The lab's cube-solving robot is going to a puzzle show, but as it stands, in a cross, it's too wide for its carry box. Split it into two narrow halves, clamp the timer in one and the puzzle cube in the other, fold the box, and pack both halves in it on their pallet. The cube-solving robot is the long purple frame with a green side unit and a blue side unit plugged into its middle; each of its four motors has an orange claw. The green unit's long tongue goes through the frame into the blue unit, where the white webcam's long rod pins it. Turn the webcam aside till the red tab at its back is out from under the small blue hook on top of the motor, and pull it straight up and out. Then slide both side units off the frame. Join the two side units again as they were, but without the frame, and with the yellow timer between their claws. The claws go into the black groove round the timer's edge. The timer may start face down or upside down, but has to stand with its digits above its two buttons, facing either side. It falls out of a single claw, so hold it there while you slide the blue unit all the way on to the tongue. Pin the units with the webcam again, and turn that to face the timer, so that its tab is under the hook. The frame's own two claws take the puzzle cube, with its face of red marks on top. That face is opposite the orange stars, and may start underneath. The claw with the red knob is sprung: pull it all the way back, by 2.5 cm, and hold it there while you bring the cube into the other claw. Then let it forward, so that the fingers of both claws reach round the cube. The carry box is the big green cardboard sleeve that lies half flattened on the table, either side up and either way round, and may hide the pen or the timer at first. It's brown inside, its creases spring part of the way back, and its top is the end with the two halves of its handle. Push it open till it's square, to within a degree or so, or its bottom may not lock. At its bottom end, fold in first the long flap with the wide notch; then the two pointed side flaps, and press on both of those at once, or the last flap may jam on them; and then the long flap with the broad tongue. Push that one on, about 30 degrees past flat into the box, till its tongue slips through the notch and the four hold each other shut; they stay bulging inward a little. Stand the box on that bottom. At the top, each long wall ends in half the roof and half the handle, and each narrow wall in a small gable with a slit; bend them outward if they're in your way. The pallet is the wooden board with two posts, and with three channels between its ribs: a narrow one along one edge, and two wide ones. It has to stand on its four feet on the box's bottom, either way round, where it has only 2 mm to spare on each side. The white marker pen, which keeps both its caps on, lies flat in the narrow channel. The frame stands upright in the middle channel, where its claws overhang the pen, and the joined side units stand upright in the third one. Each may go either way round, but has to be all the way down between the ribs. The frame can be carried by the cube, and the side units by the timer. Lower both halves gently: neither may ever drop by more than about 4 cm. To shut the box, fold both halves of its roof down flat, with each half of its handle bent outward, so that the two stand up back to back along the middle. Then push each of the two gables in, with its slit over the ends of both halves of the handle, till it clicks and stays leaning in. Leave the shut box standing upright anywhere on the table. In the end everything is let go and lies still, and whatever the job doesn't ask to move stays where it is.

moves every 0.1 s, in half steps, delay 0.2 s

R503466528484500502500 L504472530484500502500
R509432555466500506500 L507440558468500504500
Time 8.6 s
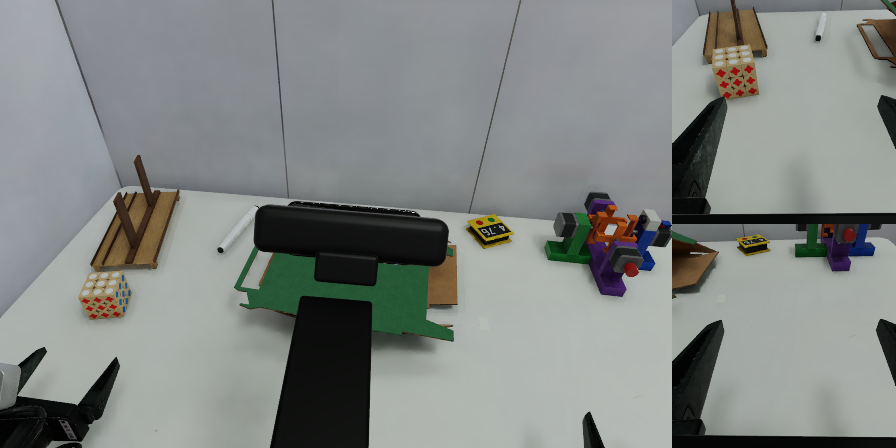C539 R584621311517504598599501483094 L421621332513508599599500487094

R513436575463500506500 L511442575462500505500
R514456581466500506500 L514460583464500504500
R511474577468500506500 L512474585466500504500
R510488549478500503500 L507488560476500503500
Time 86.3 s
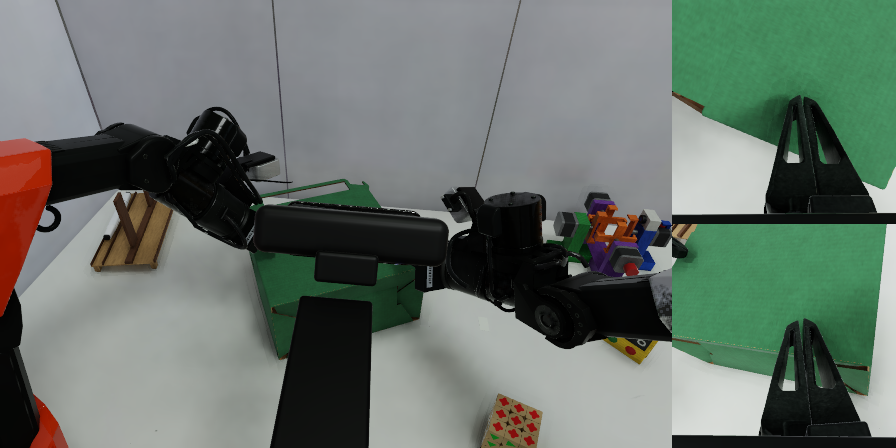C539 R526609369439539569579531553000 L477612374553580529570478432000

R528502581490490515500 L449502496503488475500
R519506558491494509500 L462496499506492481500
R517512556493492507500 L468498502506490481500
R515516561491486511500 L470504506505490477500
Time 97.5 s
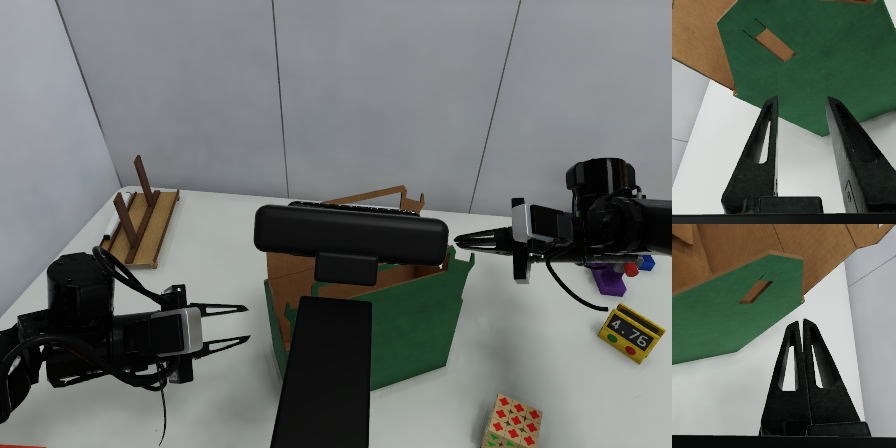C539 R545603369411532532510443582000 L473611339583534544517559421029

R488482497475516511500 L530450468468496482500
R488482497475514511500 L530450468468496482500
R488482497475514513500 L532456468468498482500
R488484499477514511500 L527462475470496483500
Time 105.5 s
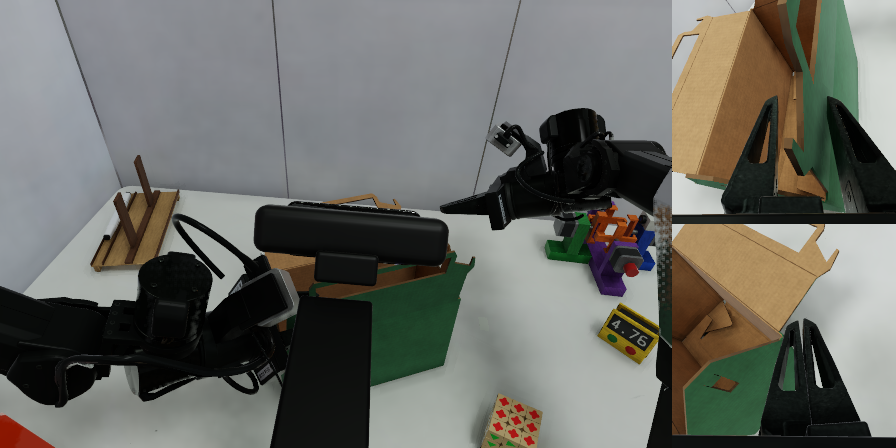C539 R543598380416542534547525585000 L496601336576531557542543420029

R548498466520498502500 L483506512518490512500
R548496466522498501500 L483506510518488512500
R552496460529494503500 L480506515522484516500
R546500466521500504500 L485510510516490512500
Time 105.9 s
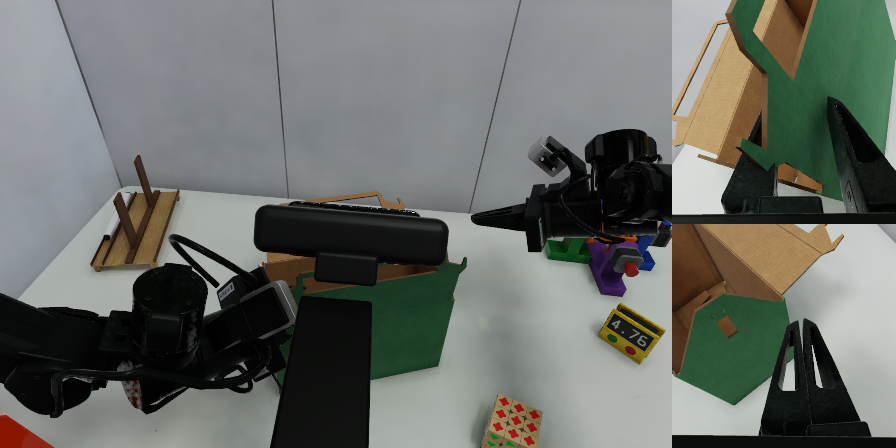C539 R552597373414535538543510590000 L492601339568528568545557431029

R522500483506502501500 L483512510518488514500
R503500494 L476512515525482521500
L474516515525480525500
L475518513523482525500
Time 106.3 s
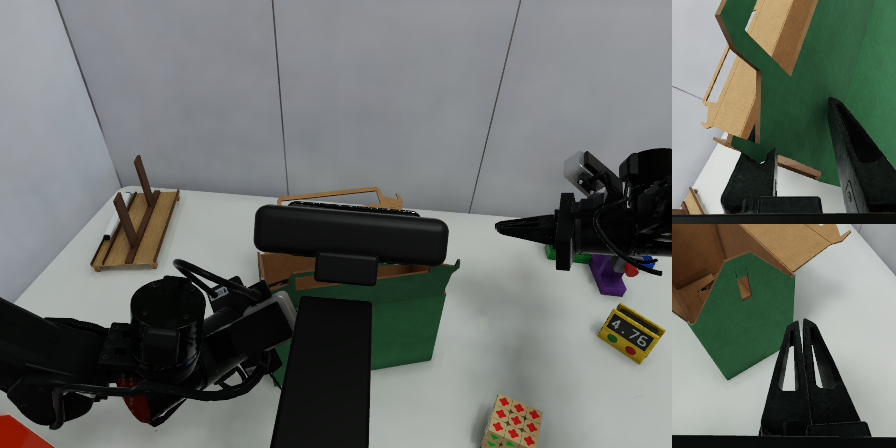C539 R558597369413529540542500591000 L487602342558523578545571446029

L473520511523482527500
L473518509523482527500
L473520509523482527500
L473520509521480528500
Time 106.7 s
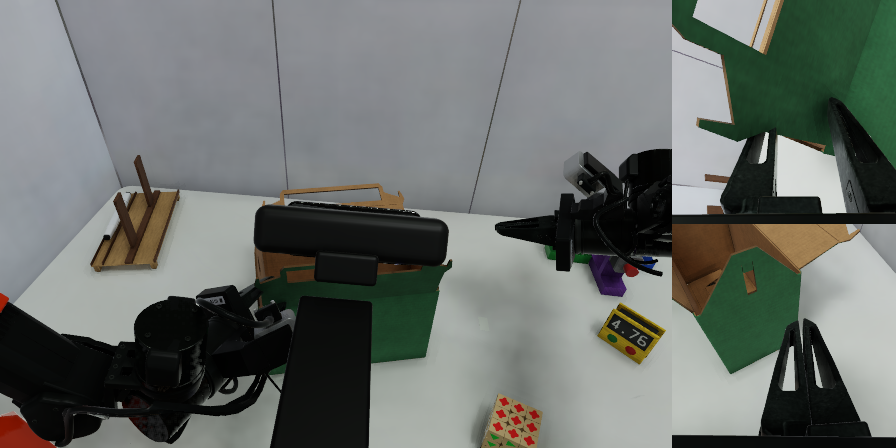C539 R558597368413530540542500591000 L482604345542517589537586466029

L471522510520480530500
L471522510520482530500
L482516504512490519500
L496516500503496508500
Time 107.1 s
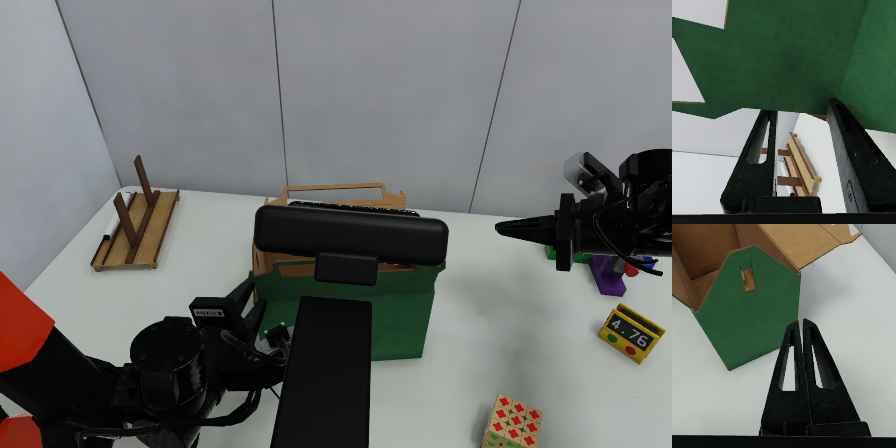C539 R558597368413530540542500591000 L475606347527508596523596485029

L485504480500510502500
L472498465500520500500
L465494460500524498500
L477492477500514496500
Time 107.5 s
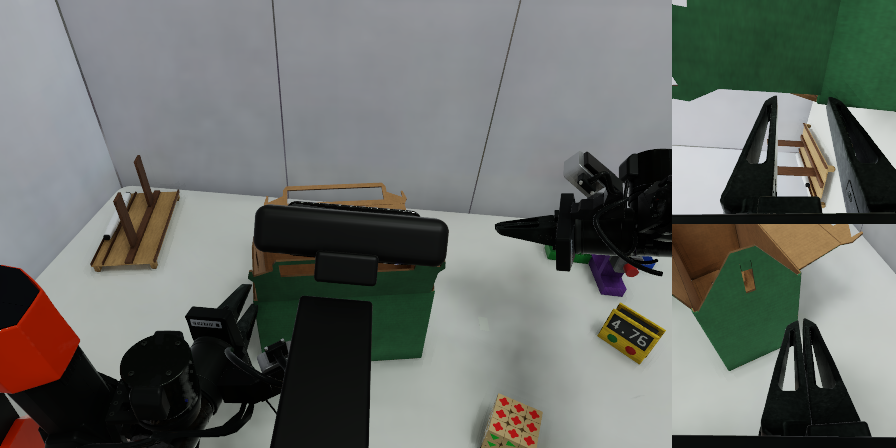C539 R558597368413530540542500591000 L473608346526507596516598488029

L482494482500512498500
L483498480500512500500
L482496480500512500500
L484496484500510498500
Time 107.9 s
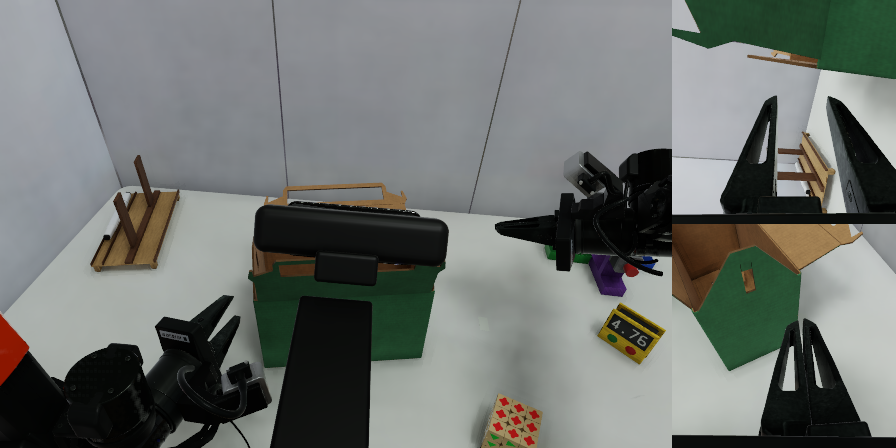C539 R558597368413530540542500591000 L468607341536507593516598487029

L486496486500508498500
L488498487500508498500
L488498487500508498500
L486496488500506498500
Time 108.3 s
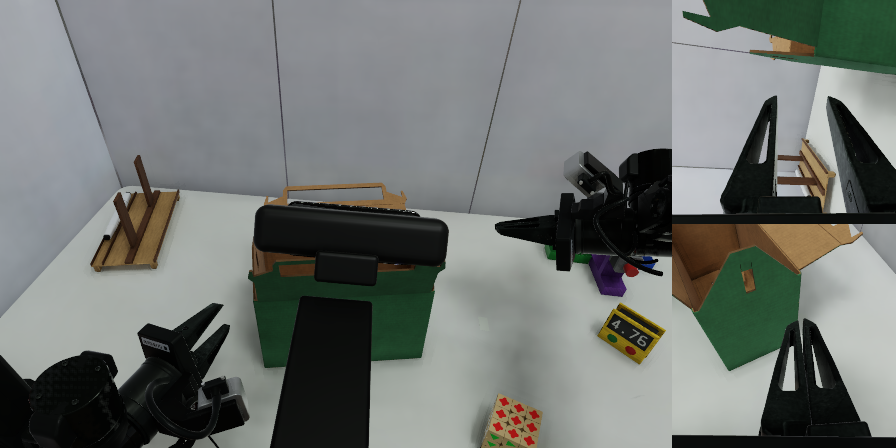C539 R558597368413530540542500591000 L466607337542507590514598486029

L489496491
L495498495
hold
hold
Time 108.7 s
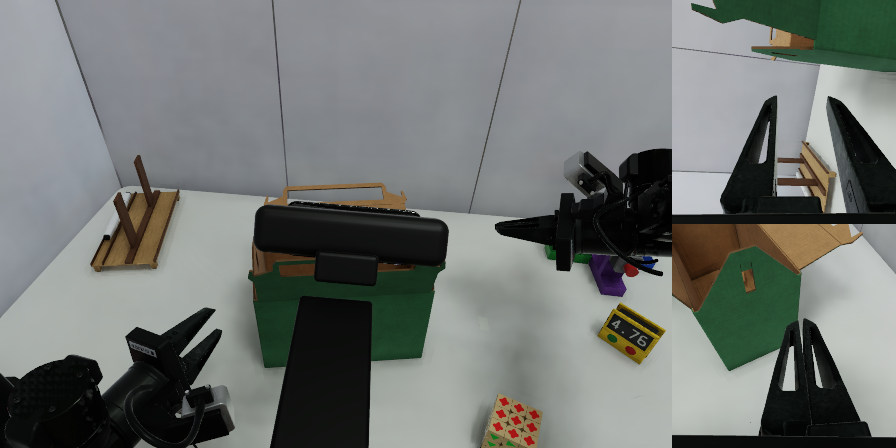C539 R558597368413530540542500591000 L464606335545507589514598485029

hold
hold
R519506506496514498540 L504498503487508493500
R538512512491530495540 L509494507475516489500
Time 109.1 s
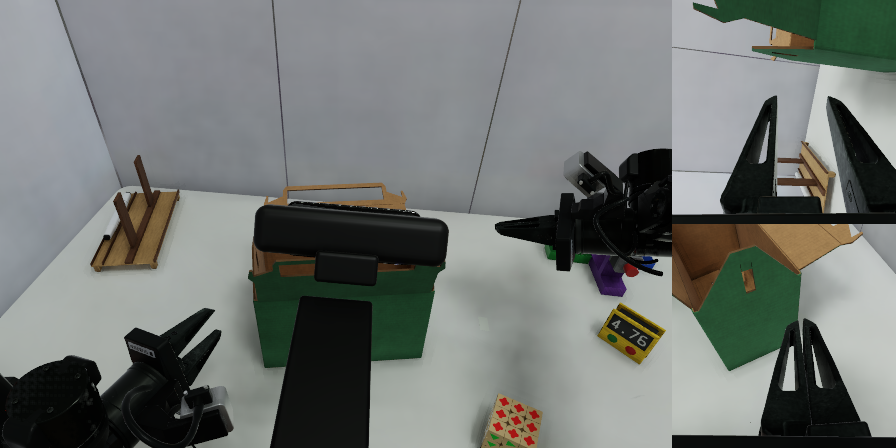C539 R558597368413530540542500591000 L464606335545507589514598485029

R548518512491538493540 L505478511468518484500
R545518509491536493528 L504468514467518480500
R545522509491536493514 L504472514469516479500
R546522511491536495505 L502474516470514481500
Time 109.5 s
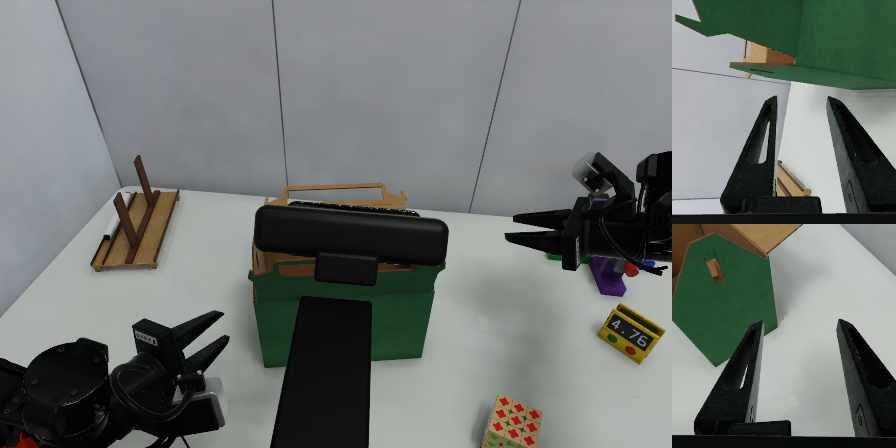C539 R565599371423534554558503581048 L467608335556520580515593466029

R550522510489536495500 L504478516470516483500
R552522510489538493500 L504476518470514483500
R556522511489538493500 L502478518472512485500
R558522511489536495500 L504478518472512485500
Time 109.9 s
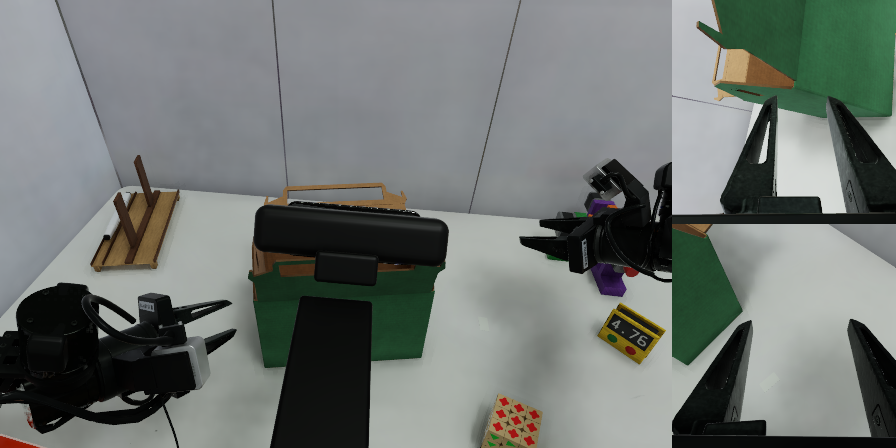C539 R574603373440542569577506564058 L469605336570530565518581444029

R566524514489536495500 L504478518472514485500
R570526516489538493500 L504480518470514485500
R573528518489536493500 L504484520470512487500
R573530520489534495500 L506488519473512489500
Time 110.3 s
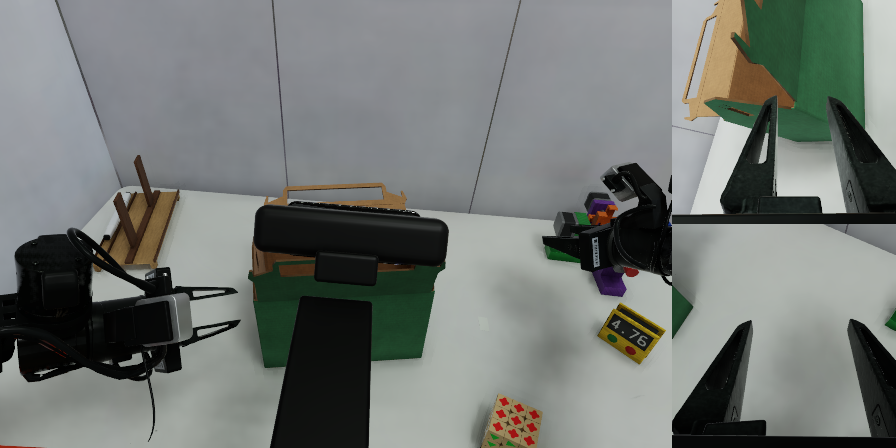C539 R584606376458548577589506545058 L471602337580534550517567428029

R552524514492524499500 L504492518481506494500
R552522516492522499500 L504494518481506494500
R562526517492528497500 L507490511477512491500
R558526515492524497500 L506492515481510492500
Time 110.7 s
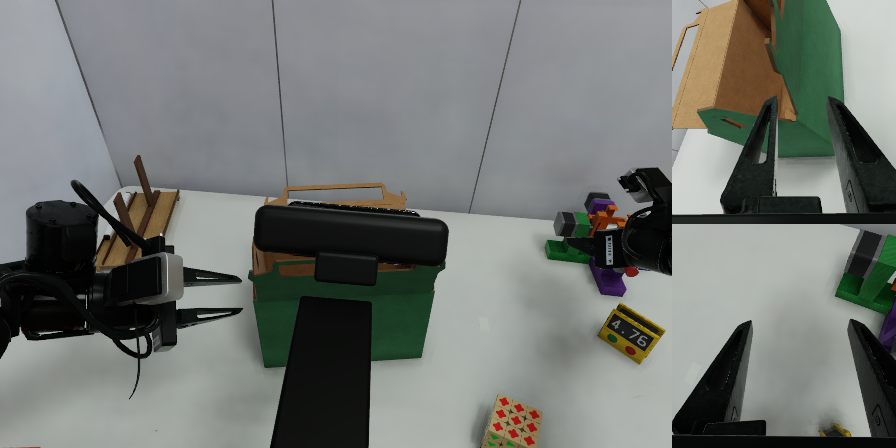C539 R597610379479554581597505523058 L472599339587535535514550415029

R558528515492524497500 L506492515481510492500
R562528517492526497500 L505492511479510492500
R560530515492524497500 L506492513481508492500
R535522510494514499500 L503496512490504497500
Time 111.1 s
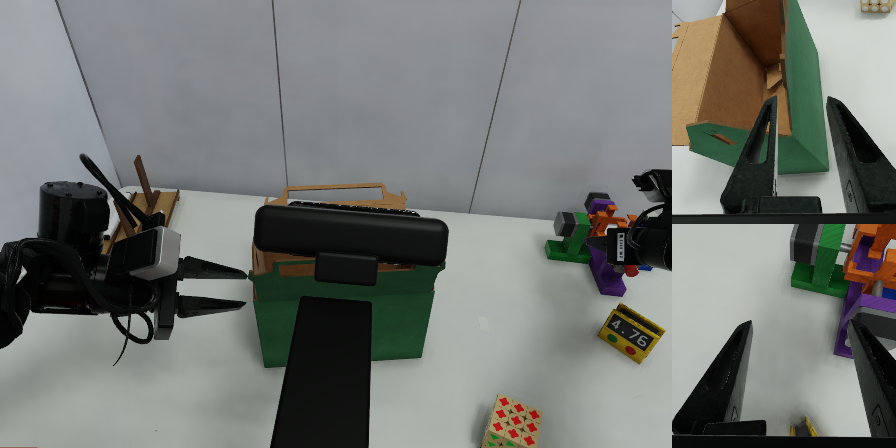C539 R608614381494558581600503505058 L473597340592533521508537407029

R529516509496512498500 L501500508
R529516509496512498500 L500498504
R531518508496512498500
R527518507496510500500
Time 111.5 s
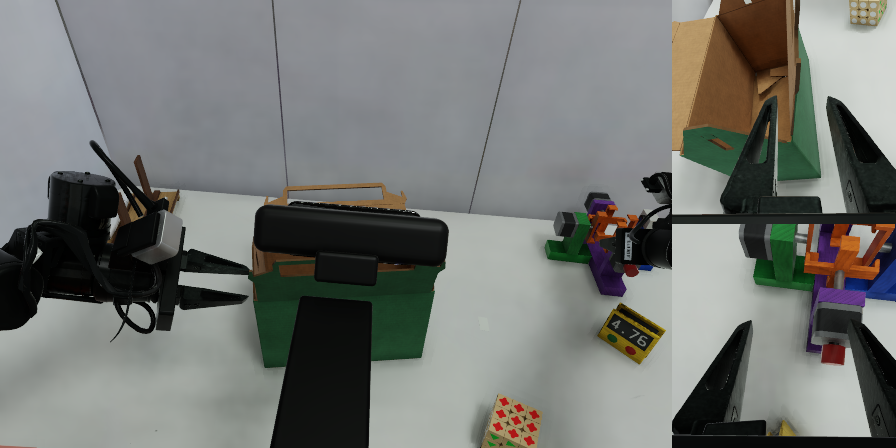C539 R615617383503561579600501495058 L474596341593533517507530405029

R523514505498510500500
R521512506498508500500
R519512504496508498500
R521514504496508498500
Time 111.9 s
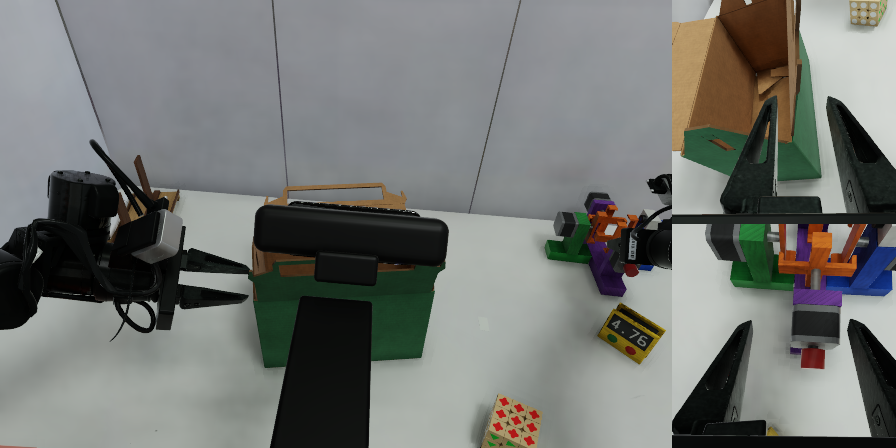C539 R620619384508562578599501489058 L474596341593533517507530405029

R519512504498508500500
R514512502498506500500
R508508501
R506506501
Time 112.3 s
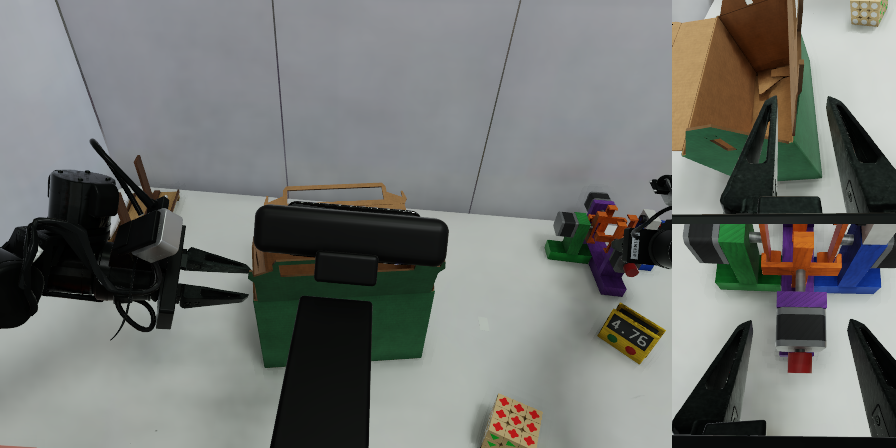C539 R622620385511563577599500485058 L474596342593533517507530405029

R504504502
R504506502
R504506502
R504506502
R504506500
R504504500
R504504500
R504506500
R504504500
R504506500
R504506500
R506522517 L521508506
R508538535 L539514509
R507554545 L554522510496502500500
R504558548 L553528508494502501500
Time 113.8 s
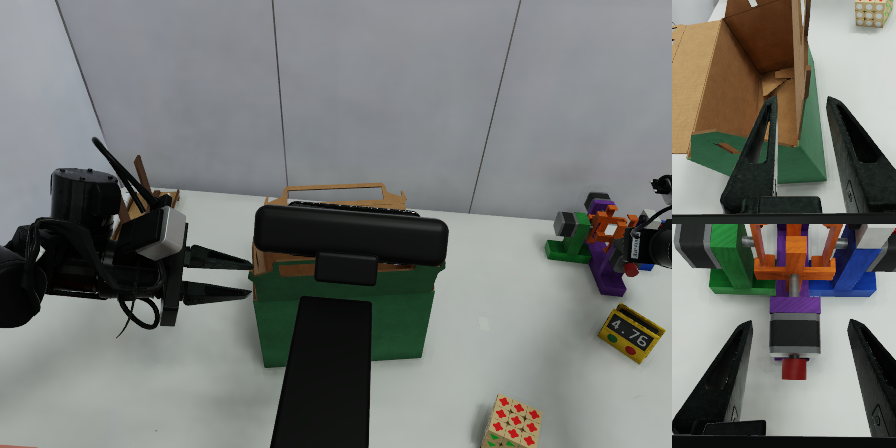C539 R624621387513562577599499484058 L476596343593532518508531405029

R504540530 L554526510
R503522512496502502500 L554526510
R502508502498502500460 L535520506
R502502502500502500460 L514514500
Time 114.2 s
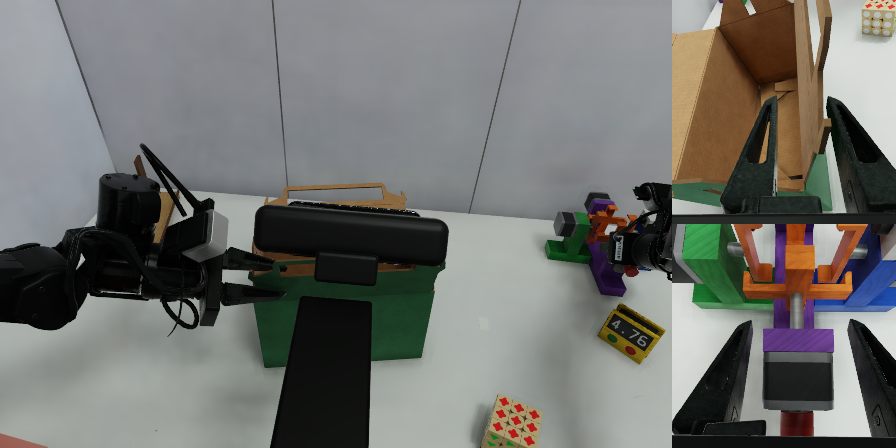C539 R625630394512564576599500484058 L486599345593532518508530405029

R500504500498500500460 L502506498
R502504500498502500465
R502504500500502500465
R504502500500502500465
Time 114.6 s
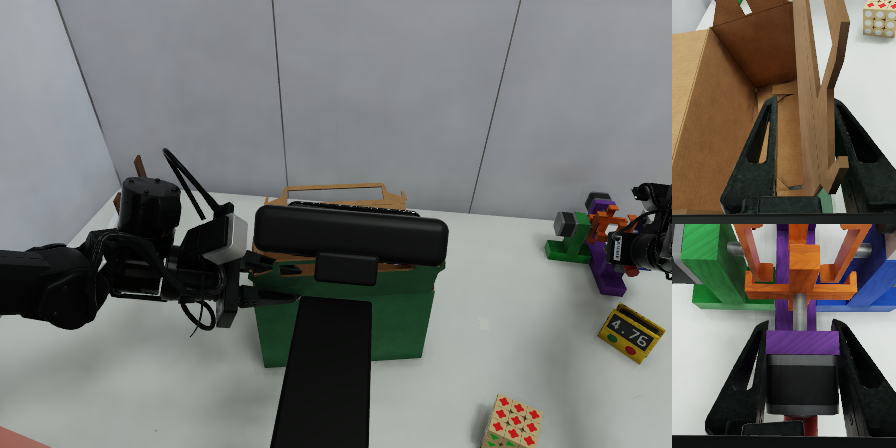C539 R624630394512564576599500484036 L489601346593533517507529405029

R504504500 L502500498498500500470
R502504500 L502500498498500500470
R502504500 L500500500500500500484
hold
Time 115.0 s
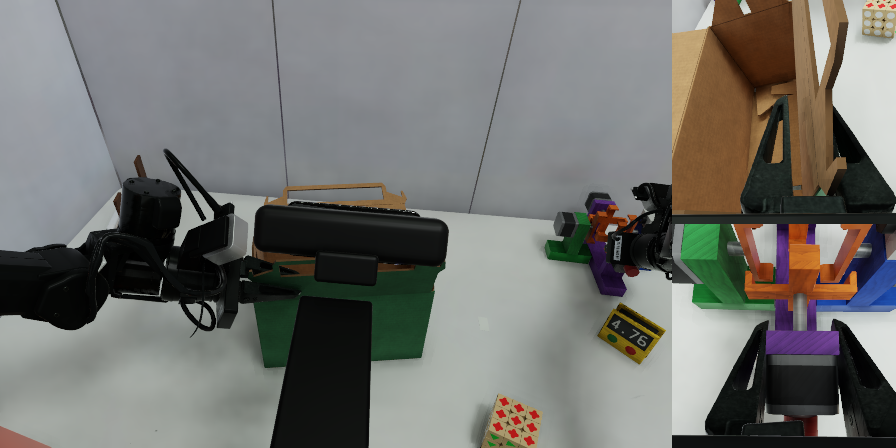C539 R624630394512564576599500484036 L489601346593533516507529405016

R502504500
R502504500
R479504494498486500490
R457504491498470500490
R442502487500460502490 L494502499512490503498
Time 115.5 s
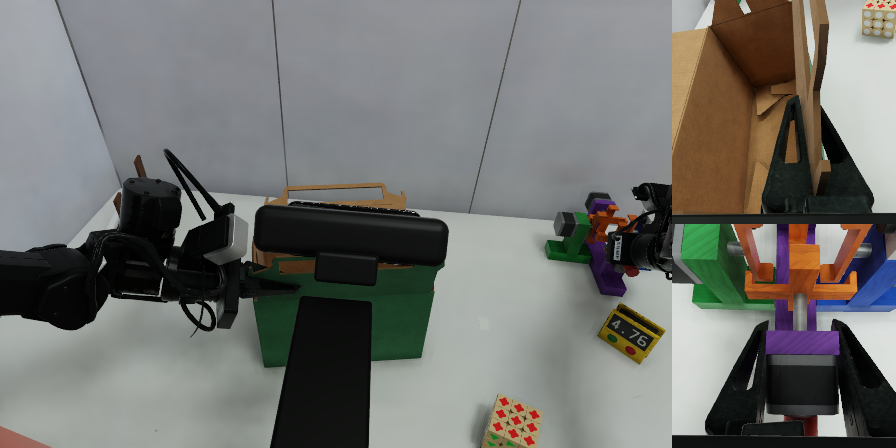C539 R624630394512564576599500485036 L489601346593533516507529404002

R434504484500458504490 L486504500525478505498
R432504484498458504490 L481504494529476507498
R434504484498460504490 L481506490529476507498
R432504484497458504490 L483506492529476509498
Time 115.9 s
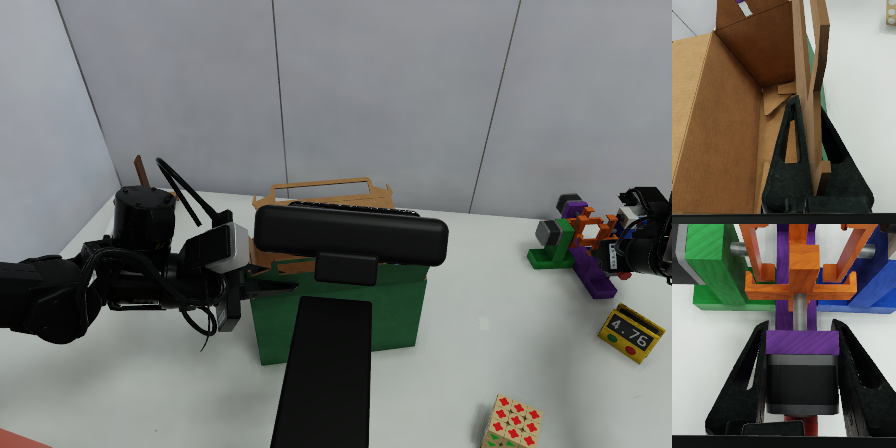C539 R616630392494563577600498509036 L488601347590532529516539409002

R432504484497456504490 L483508492529478509498
R433504482497458504490 L485508492527478511498
R435504482498458504490 L485510494527478511498
R437502479498458504490 L489510493528478513498
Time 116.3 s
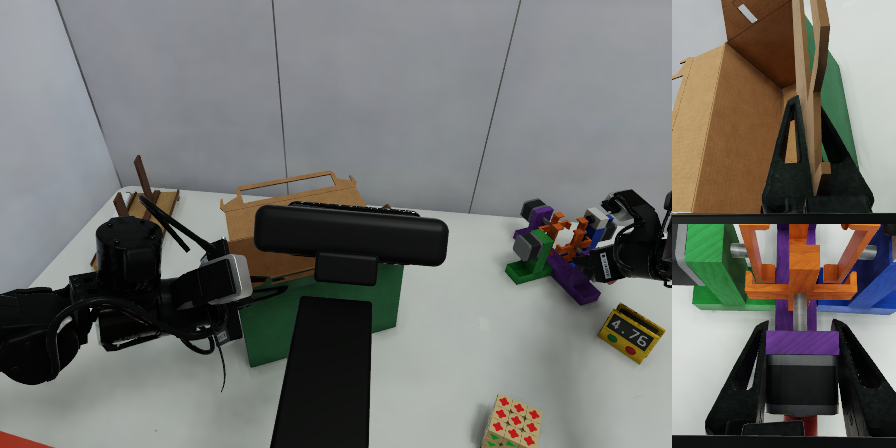C539 R606630388474564572593498536036 L484602347581529552528558423002

R437502477498458504490 L489512493526476515498
R439502477498460504490 L493510493524478515498
R441502475498460504490 L493512495524480517498
R442500471497458504490 L494512497524478519498
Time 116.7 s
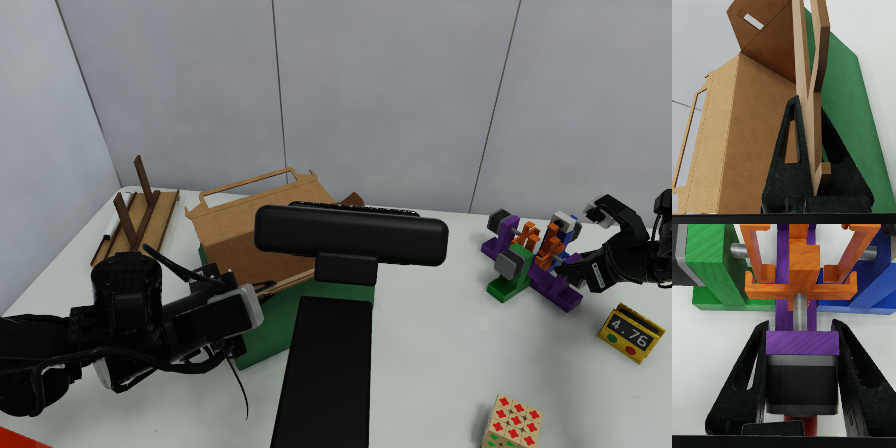C539 R595630384456565562580497560036 L481604347567524571535574442002

R442500469497458506490 L494514497522478519498
R444500468497460506490 L496514497520478520498
R444502466497460504490 L494514497521478522498
R443502462497460504490 L494516499521478524498
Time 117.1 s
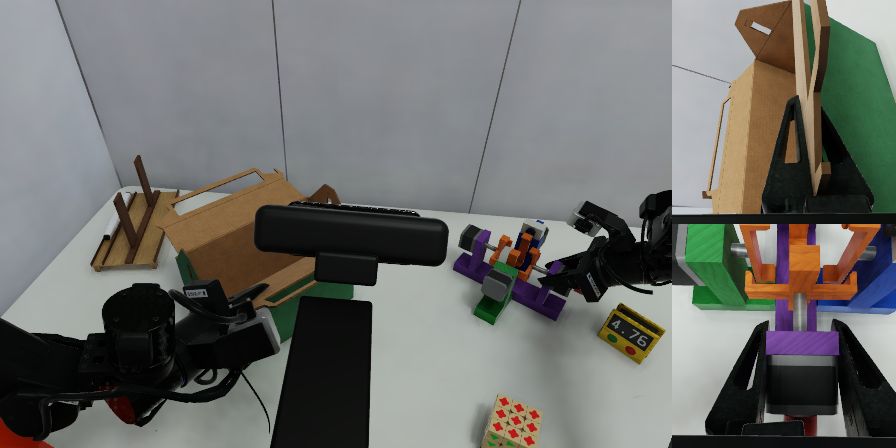C539 R586630378440565547560497580036 L478605347550518584533586462002

R443502460495460505490 L492518501521476524498
R443500460495460505490 L492520501519476526498
R443500460495462505490 L492520501517476526498
R463502476497478504490 L498514500510486517528
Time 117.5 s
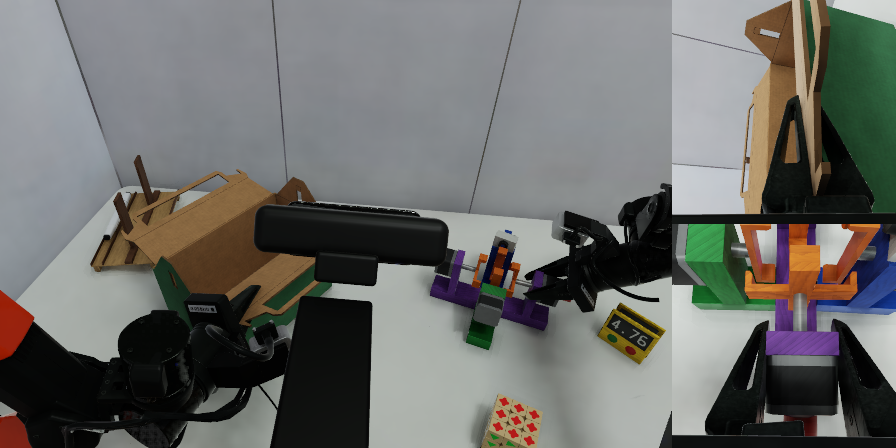C539 R577630371430565529536497593036 L475606348532511594524595481002

R480502488496492502490 L504512500503496506528
R494502497 L504506498500502502520
R496502498
R496502498
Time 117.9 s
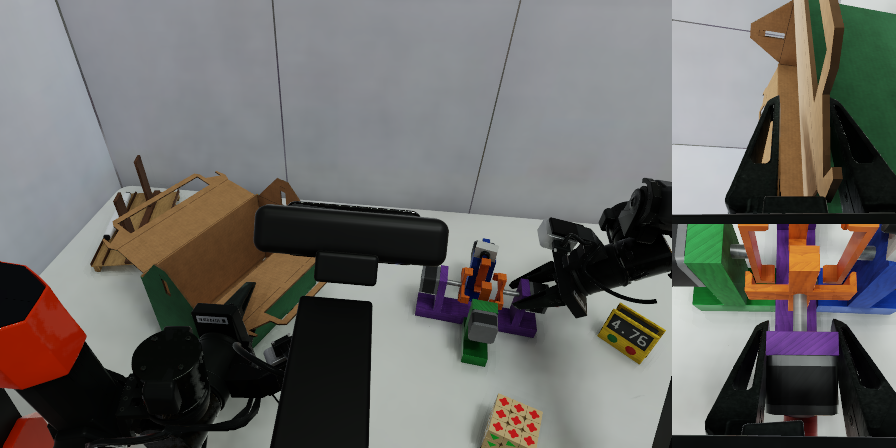C539 R571630368426565519524498597036 L474608348523507597517598489028

R496502498
R496502497
R496502498496498502523 L481498476500512502500
R496502498496498502523 L462496454500526500500
R496502498498500502520 L465492460500522498500
R512478497 L466490468500518496500
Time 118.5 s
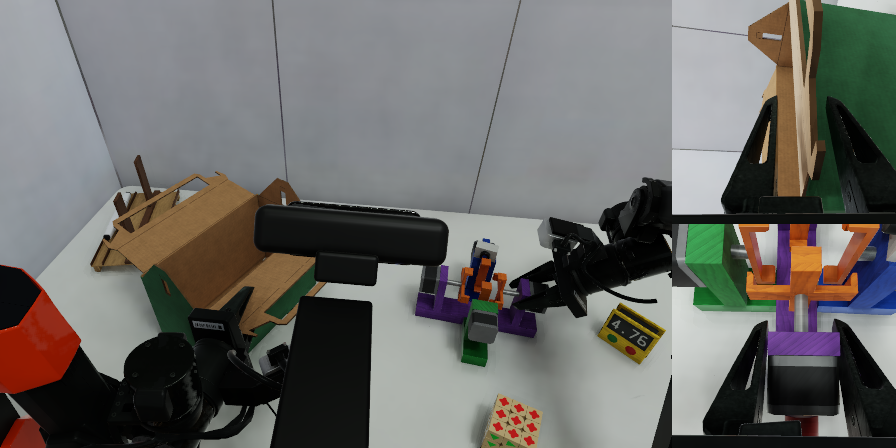C539 R571629367426565519523499597046 L473609345528508596514598488029

R525452491 L467492464500520498500
R537436494500504500500 L461492458500522498500
R528458499 L473492475500514496500
R514480498500508498500 L485492492499506494500
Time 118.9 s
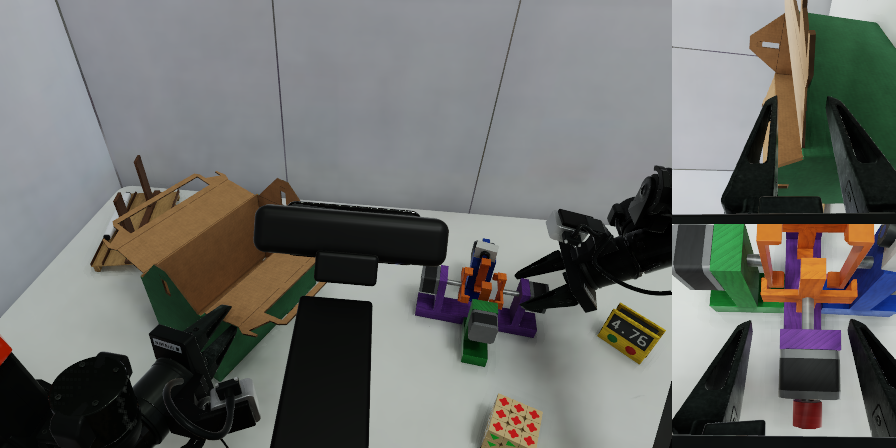C539 R573623366425564517523500597058 L467608337542508590512598486029

R503492496498512498500 L494494501
R495496493498518500500
R487498490502522500500
R478502483502528500500
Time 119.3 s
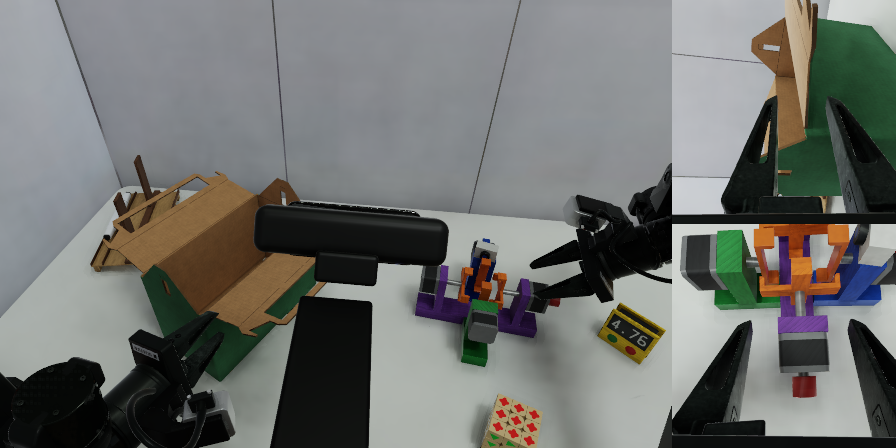C539 R576619366427564522530501595058 L465607335546508588512598485029

R471502479500534498500
R469500476502536498500
R469500476504538498500
R469500474502538498500
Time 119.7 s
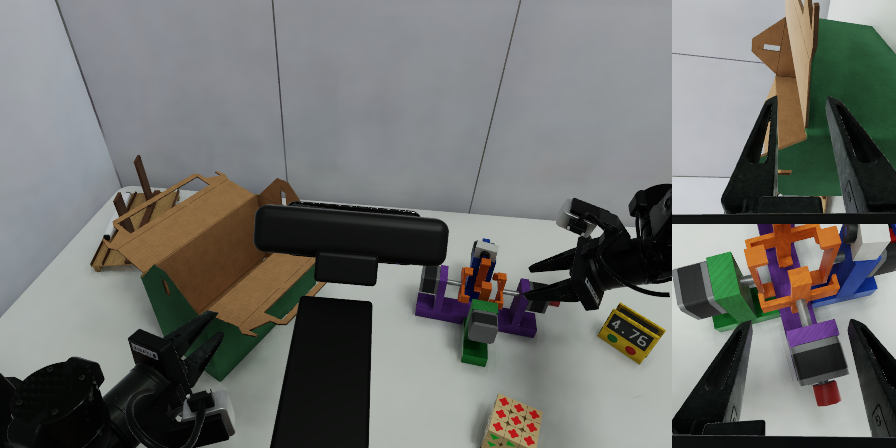C539 R573619364434564538551502586058 L465607335546508588512598485029

R469500474502536498500
R471498477504536500500
R471498479502536500500
R473498479502536498500
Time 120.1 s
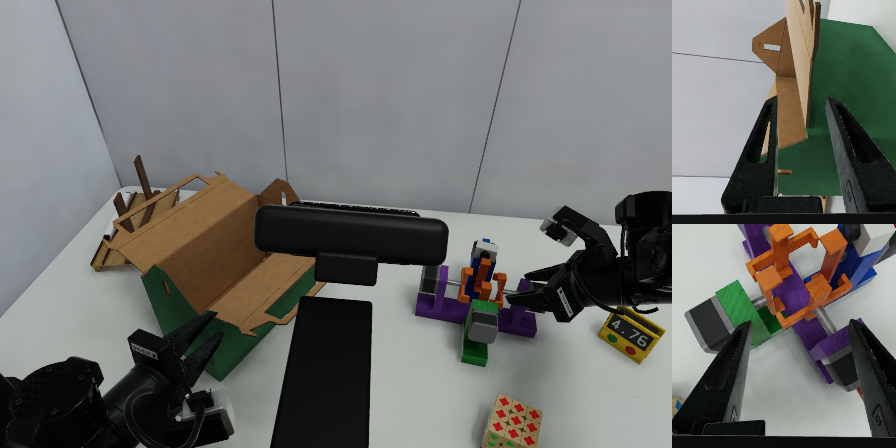C539 R567619361447565555573502568058 L465607335546508588512598485029

R474496481502536498500
R476496483502536498500
R474496485502536500500
R474500485502536500500
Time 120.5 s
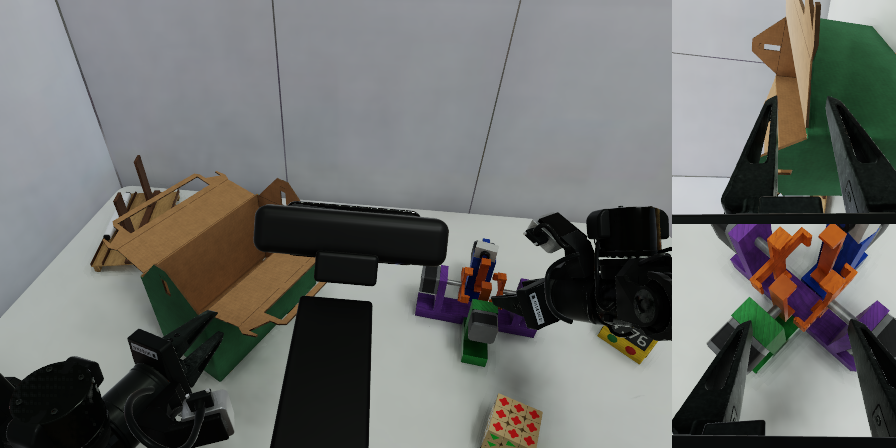C539 R563618358465565568590501544058 L465607335546508588512598485029

R474500485502536498500
R474504483500536498500
R474506483500534500500
R474512483500532498500
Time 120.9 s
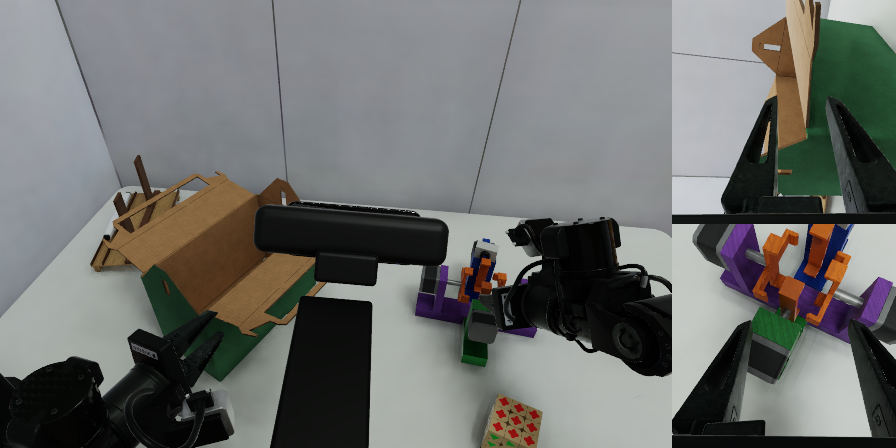C539 R560618356487564576599501517058 L465607335546508588512598485029

R476514485500530498500
R479514490498520498500
R483514492498514498500
R487512493498514498500
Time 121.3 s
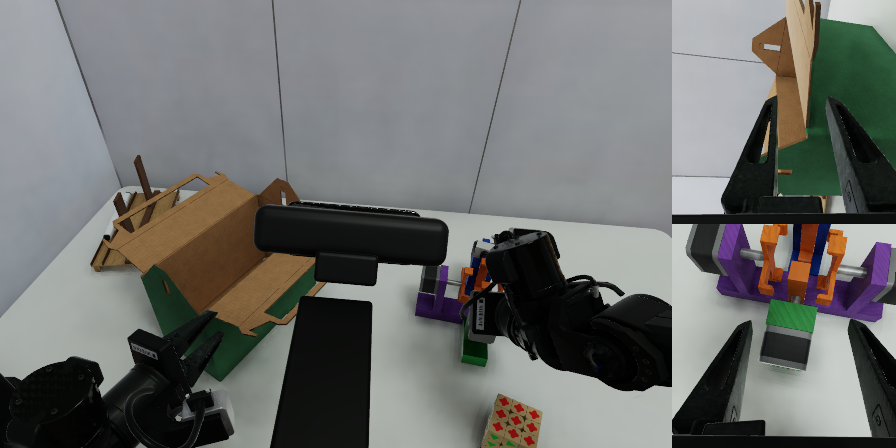C539 R556619353504563577600502493058 L465607335546508588512598485029

R487514491498514498500
R489512493500514498500
R489514493500514496500
R491510495498510496500
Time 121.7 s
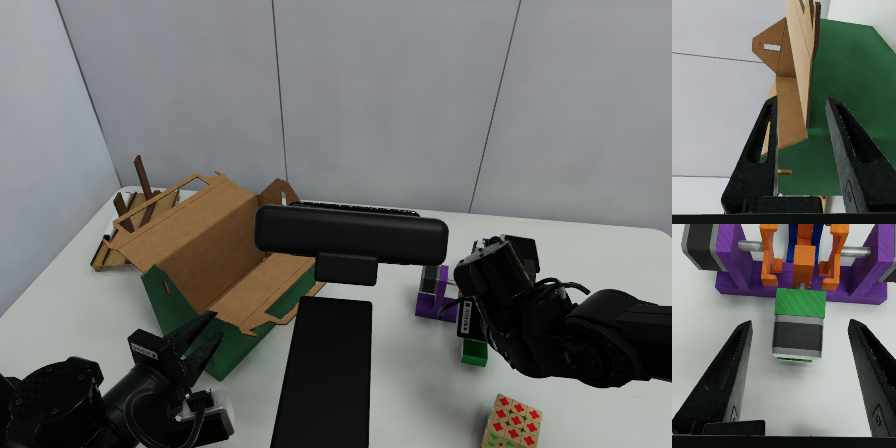C539 R554620351511564576599502484058 L465607335546508588512598485029

R492508499
R496504502
R500502502
R500502500
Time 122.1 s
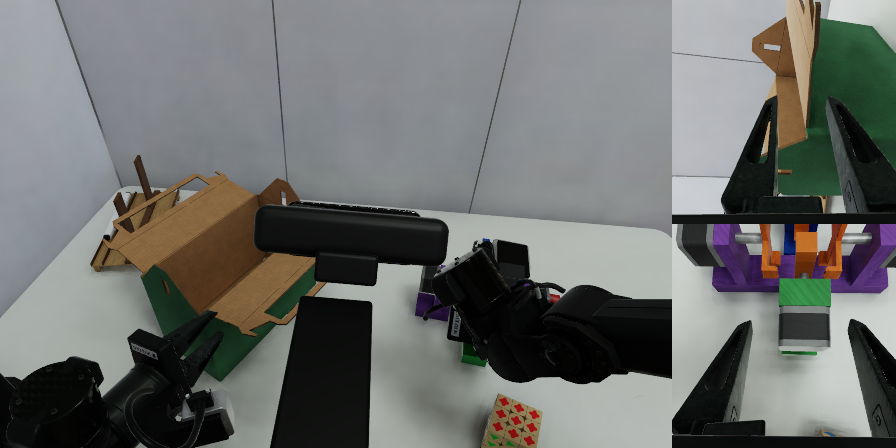C539 R553621350517564575597501477058 L465607335546508588512598485029

hold
R506514513 L488488503491492489500
R509526527 L477476509479484478500
R516536532 L471460510474482469500
R516540530 L467454510474480467500
R516538530 L463452510472480467500
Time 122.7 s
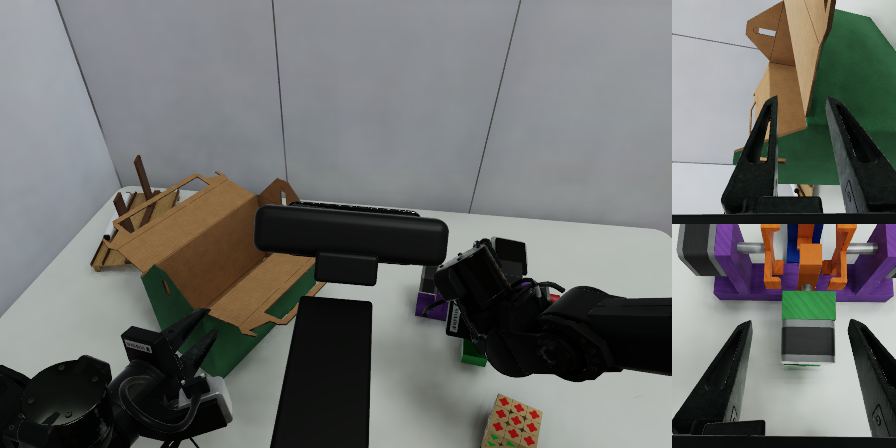C539 R553623354516563576597501478058 L462606336541512591521595478029

R516538530 L461452513470478467500
R512528519 L457448513468474466500
R507518505 L454446516468472466500
R502508500500500500460 L452444516465470464500
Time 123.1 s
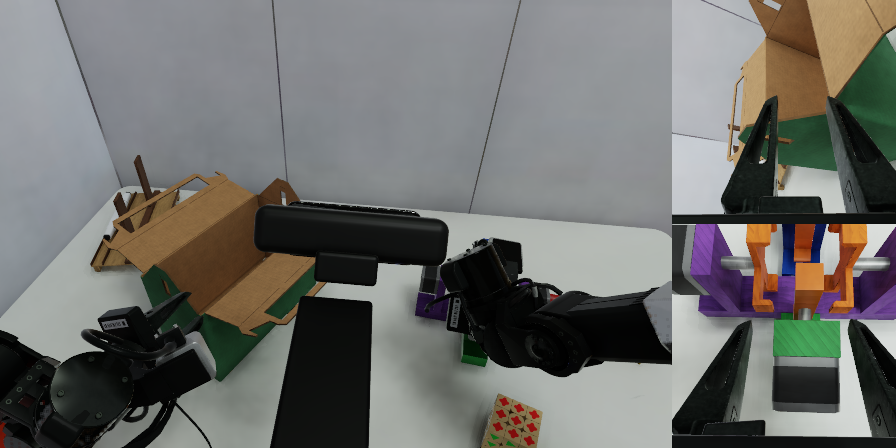C539 R555628359517563576597501477058 L458601337534519592540586467029

R502506500500500500460 L452444516466470466500
R502506500498500500460 L452446524466470466500
R500504500498500500465 L459454527470474469500
R502506496498488500465 L461474545481478472500
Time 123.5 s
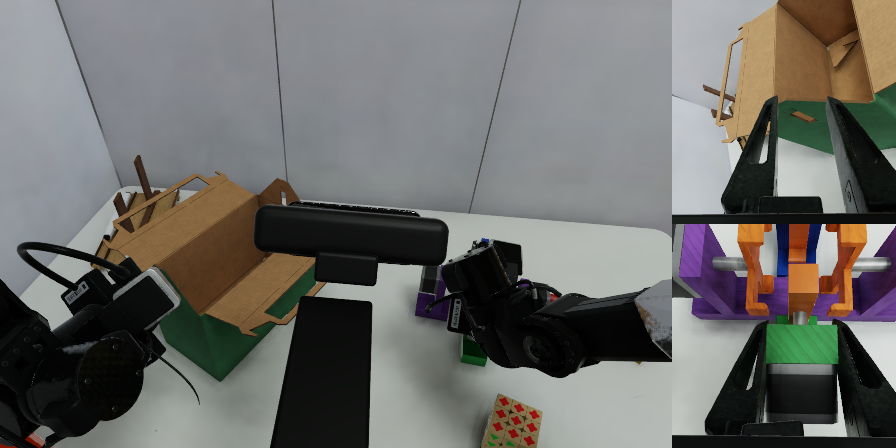C539 R556629360517563576597501477037 L450593340525531592562567460029

R501506490498476500465 L461490561489484477500
R501508488498476500490 L455496564495482476500
R500508486498478500490 L452500566498480480500
R500508486498476500490 L456508568498480486500
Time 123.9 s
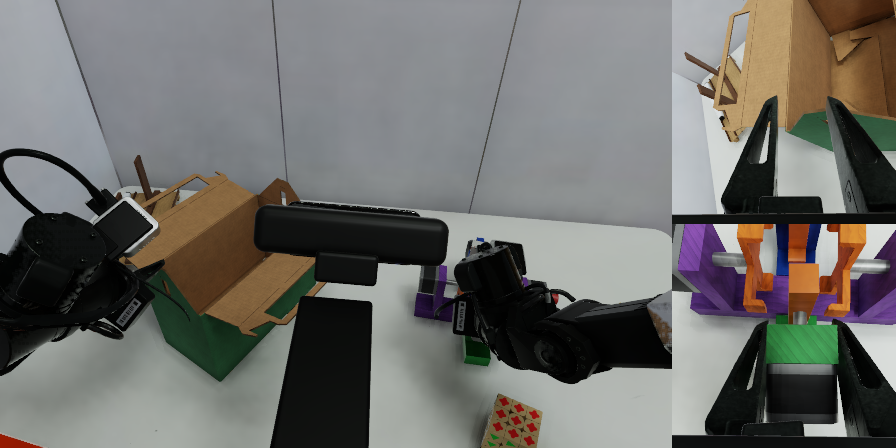C539 R556629360511563577599500486036 L445589348521541589575551459029

R502508486498476500490 L456514572497480490500
R503508488498484500490 L470514552497486494500
R503510488496484500490 L470516556496486497500
R503510488496478500490 L473518562493488493500
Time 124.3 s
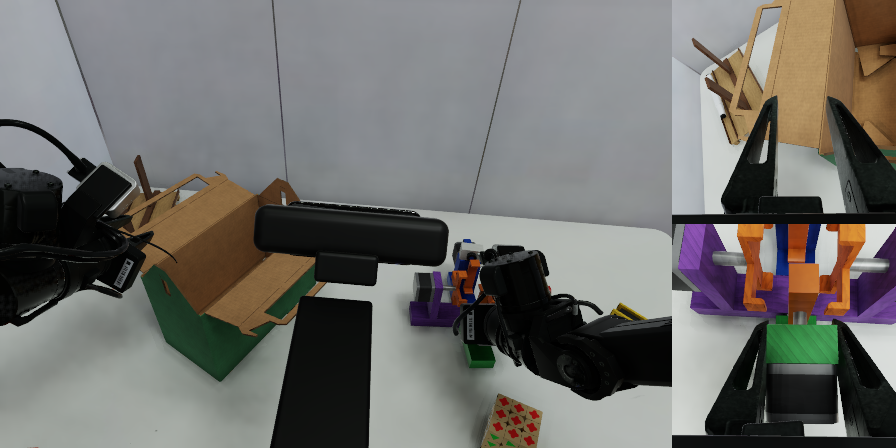C539 R556629358499563578600500502036 L438590360516540590584542466029

R502508486496476500490 L462520573491484493500
R501508488498484500490 L474518553491488495500
R501508490498484500490 L474518555491488495500
R501508490496478500490 L473516564493490493500
